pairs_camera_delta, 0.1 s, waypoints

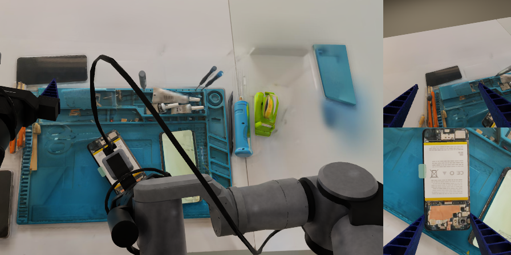R -117 134 809, -31 -4 95, 81 -53 24, 74. L -293 -88 668, 4 -62 78, 98 17 9, 103. Camera 861, 10 -28 -96

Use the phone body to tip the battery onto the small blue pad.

R: position x=+2 y=-2 z=-2 rotation rx=+0.3 ry=+0.0 rz=+0.1 grip=-19
